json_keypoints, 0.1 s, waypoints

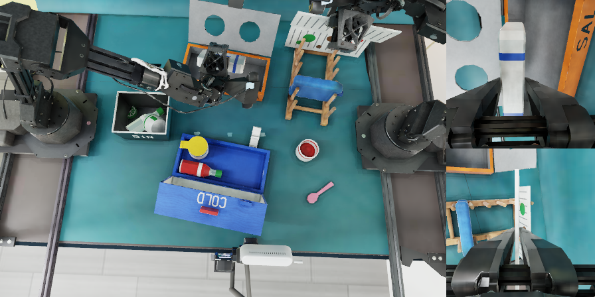R 185 -215 263, 41 25 -88, 91 -16 38, 4. L 163 21 93, 74 -19 -65, -64 9 -76, 26. Camera -277 6 836, 27 0 -96, 4 -100 1
{"right": {"points": [136.5, -245.0, 368.4, 174.3, -213.5, 258.3, 196.0, -217.2, 267.2]}, "left": {"points": [74.4, 44.2, 170.9, 147.9, 22.9, 75.5, 177.7, 18.8, 110.7]}}

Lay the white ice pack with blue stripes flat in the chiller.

{"right": {"points": [138.0, -246.1, 368.1, 176.2, -214.3, 258.4, 194.5, -217.3, 265.7]}, "left": {"points": [80.9, 44.7, 161.3, 156.1, 23.7, 69.0, 176.3, 20.4, 91.1]}}
